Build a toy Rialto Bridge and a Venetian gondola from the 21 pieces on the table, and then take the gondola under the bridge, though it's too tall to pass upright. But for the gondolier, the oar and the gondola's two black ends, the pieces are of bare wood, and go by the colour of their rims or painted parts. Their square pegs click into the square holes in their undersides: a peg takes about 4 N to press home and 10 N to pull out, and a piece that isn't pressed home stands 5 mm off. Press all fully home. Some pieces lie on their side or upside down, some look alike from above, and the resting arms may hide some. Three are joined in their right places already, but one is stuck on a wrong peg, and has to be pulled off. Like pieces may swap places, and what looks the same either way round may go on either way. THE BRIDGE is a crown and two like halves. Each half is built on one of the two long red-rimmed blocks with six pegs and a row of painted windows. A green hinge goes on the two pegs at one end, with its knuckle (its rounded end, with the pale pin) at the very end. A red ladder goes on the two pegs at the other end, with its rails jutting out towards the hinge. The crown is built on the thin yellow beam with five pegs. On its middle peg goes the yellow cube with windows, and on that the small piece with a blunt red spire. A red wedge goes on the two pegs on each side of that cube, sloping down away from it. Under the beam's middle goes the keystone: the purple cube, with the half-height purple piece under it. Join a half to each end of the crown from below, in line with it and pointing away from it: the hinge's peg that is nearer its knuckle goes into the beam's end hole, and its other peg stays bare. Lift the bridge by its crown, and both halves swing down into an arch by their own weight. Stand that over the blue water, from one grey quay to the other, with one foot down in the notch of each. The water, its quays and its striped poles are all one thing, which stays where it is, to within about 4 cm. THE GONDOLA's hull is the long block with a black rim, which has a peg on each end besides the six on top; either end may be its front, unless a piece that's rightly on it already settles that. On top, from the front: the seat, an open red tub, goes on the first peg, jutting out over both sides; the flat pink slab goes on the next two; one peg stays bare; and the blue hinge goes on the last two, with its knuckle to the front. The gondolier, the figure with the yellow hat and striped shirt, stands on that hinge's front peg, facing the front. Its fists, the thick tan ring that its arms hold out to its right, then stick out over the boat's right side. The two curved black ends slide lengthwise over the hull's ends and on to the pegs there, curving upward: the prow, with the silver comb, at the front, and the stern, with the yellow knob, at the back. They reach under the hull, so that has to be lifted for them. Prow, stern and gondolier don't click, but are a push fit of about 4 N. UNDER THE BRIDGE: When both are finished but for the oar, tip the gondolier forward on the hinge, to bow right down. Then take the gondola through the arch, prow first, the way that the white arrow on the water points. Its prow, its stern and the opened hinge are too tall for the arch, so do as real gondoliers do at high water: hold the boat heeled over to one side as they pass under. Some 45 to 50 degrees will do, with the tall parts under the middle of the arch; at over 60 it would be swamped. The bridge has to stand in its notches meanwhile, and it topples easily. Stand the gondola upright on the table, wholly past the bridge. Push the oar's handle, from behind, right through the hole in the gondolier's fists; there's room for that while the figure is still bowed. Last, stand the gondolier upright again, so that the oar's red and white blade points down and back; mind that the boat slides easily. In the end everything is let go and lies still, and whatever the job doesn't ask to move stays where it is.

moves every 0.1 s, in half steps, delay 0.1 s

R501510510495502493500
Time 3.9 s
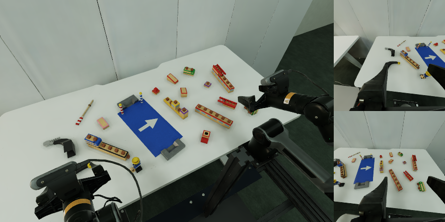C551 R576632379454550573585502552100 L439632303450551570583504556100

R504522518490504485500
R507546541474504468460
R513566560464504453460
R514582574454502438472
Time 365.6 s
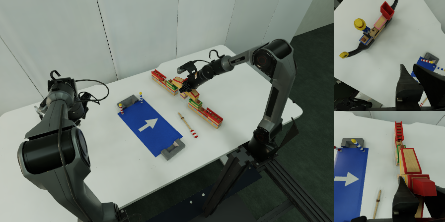C551 R524679433462583541575501566031 L419655365482596521535486593025

R496514503
R496514503
R496514503
R496514503498500499490
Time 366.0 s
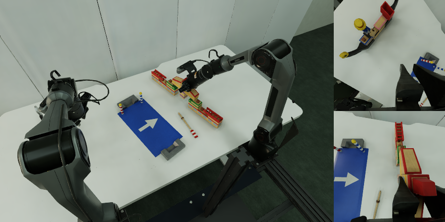C551 R523679434462583541575501566031 L419655365482596521535486593025

R498512504500500500490
R498512504
R499512502
R500510500
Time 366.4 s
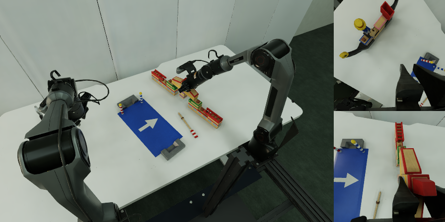C551 R523680434462583541575501566031 L419655365482596521535486593025

R500506500
R500504500
R500504500
R500504500
R500504500
R500504500
R500504500
R500504500
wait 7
R502502501
R503504504
R503504504
hold
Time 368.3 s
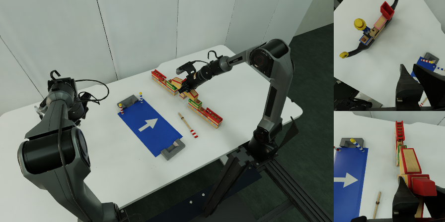C551 R523681434462583541575501566031 L419655365482596521535486593025

hold
hold
R503500504
R506500506
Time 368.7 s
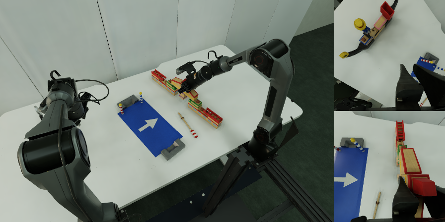C551 R522681434462583541575501567031 L419655365482596521535486593025

R508500507
R509498509
R510498508
R510500508
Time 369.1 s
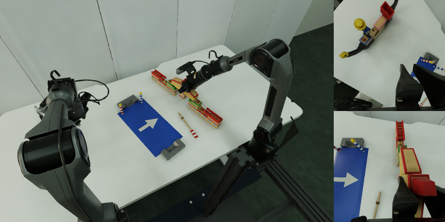C551 R523681434462583541575502566031 L419655365482596521535486593025

R506500506
R506498506
R505498503
R504500502
hold
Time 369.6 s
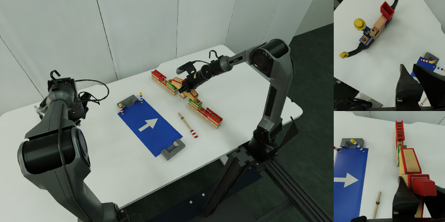C551 R523681434462583541575502566031 L419655365482596521535486593025

hold
hold
hold
R503502499
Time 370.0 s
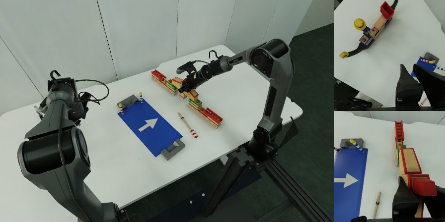C551 R523681435462583541575502566031 L419655365482596521535486593025

R503504499498500495490
R506510494497500494490
R508516489493500492490
R510522485491498491490
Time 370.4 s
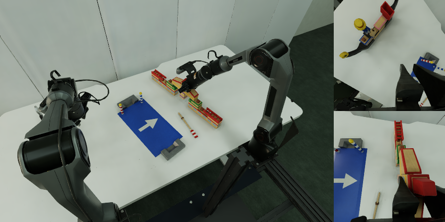C551 R523681435463583541576501565031 L419655365482596521535486593025

R515526481490498490490
R517532477488498489490
R519538474486498488490
R518538476486498488490
R518538476486498488490
R516536479486498488490
R513536480488498489490
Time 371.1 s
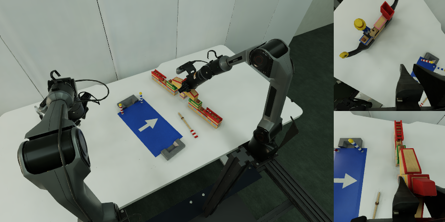C551 R523681435463583541576501566031 L419655365482596521535486593025

R513536480488498489490
R512536482488498489490
R510534482488498489490
R510534482488498489490
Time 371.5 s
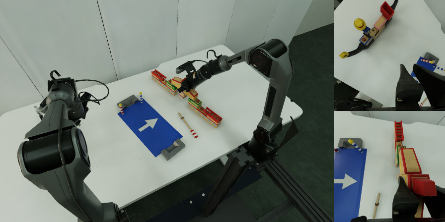C551 R522681436463583541575501566031 L419655365482596521535486593025

R510534482488498489490
R509534484489500492490
R509534484489500492490
R510534482489500492490
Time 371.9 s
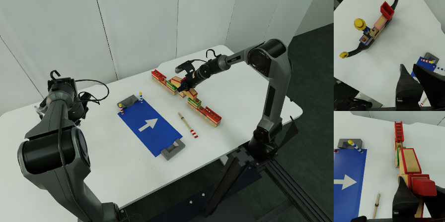C551 R522681436463583541575501566031 L419655365482596521535486593025

R520550472483500486490
R528566461477500480490
R548596437466498470490
R567624416455498462490
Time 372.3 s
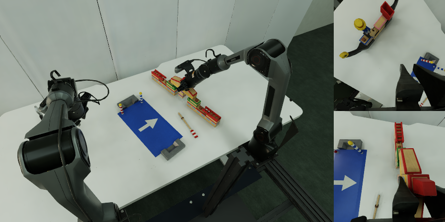C551 R521681437463583541575501566031 L419655365482596521535486593025

R586644392445500454490
R606660369436500447490
R615664360434500446490
R624672349430498441490
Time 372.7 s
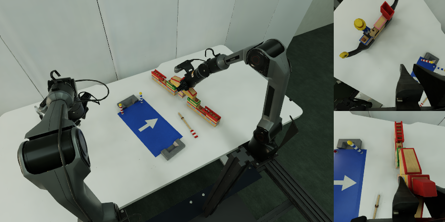C551 R521681437464584540575501566031 L419655365482596521535486593025

R624670349431500442490
R623668351431500442490
R618668350428498445490
R616666349427498446490
R615664353427498442490
R614662357428498440490
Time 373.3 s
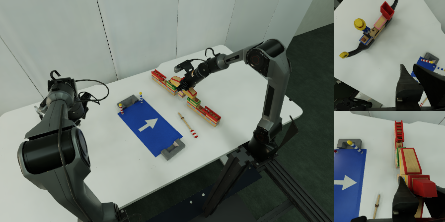C551 R521681437464585539575501566031 L419655365482596521535486593025

R620664360434500437490
R624664365440502435490
R628666365448504437490
R634666368452504437490
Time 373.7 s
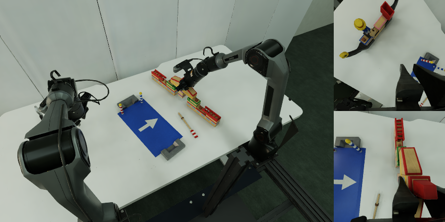C551 R521681437468586539576499565031 L419655365482596521535486593025

R636668364448504444490
R636672360445504450490
R631672353439502453490
R627672346432500454490
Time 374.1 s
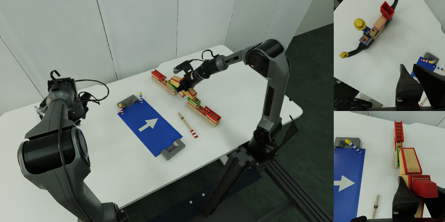C551 R521681437465584543575498566031 L419655365482596521535486593025

R619670341427498453490
R612670338424496456490
R608666340420494454490
R602664342418492453490
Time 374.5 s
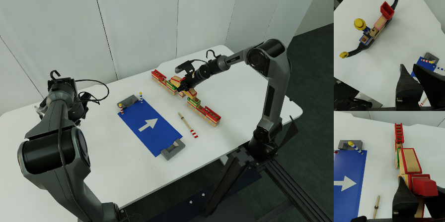C551 R521681437462582542575502566031 L419655365482596521534486593025

R605662345418494446490
R608662352421496441490
R615662353427498437490
R618662355435500435490
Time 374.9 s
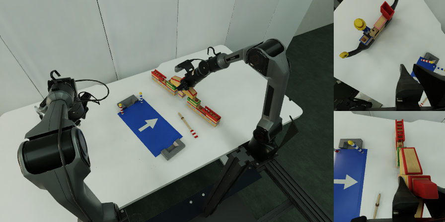C551 R521681437463585537575503566031 L419655365482596521534486593025

R620662356440500440490
R620662356441500445490
R612652363444500451490
R605642370447500455490
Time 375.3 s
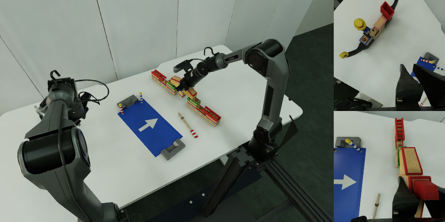C551 R521681437466586538575501566031 L419655365482596521534486593025

R597634380448500458490
R590624390451500460490
R583614397455500462490
R574604406459500466490
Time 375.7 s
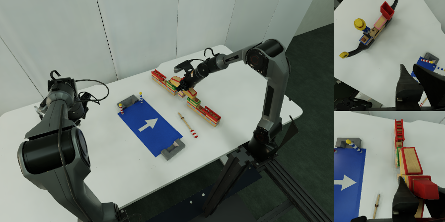C551 R521681437465585539575500566031 L419655365482596521534486593025

R567596416463500468490
R560586423467500473490
R553576433470500475490
R546570441473498478490
R539564449477500480490
R532554458481500485490
R524544468484500487490
R518534476489498492490
R512526482492500493490
R507520488493500496490
R504514493495500497490
R500510496498500499490
R500512496
R500512496
R501512494
R501512494
R501512494
R501512494
R501512494
R501512494
R512530482490500492490
R521548470484500487490
R541580445473498478490
R564612421463500468490
R585638394450500459490
R602656371442500452490
R612660361437498448490
R625670347432500445490
R624668349432500445490
R621666350432500445490
R619664349431498446490
R616664349429498447490
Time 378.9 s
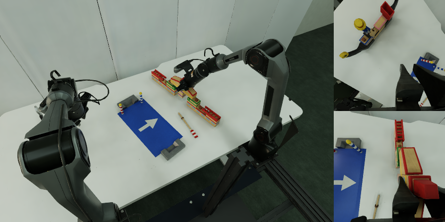C551 R521681437465585539575500566031 L419655365482596521534486593025

R615662353428498445490
R615660356428498440490
R620660360434500437490
R623662362441502436490
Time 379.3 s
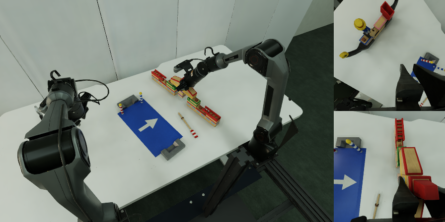C551 R521681437466586538575501566031 L419655365482596521534486593025

R628662365448504437490
R634664368451504439490
R634666363450504445490
R637670358445504450490
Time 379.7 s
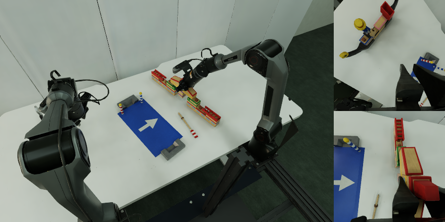C551 R521681437468586541575497566031 L419655365482596521534486593025

R631670353439502453490
R626670345432500454490
R619668341426498455490
R612666338424496456490
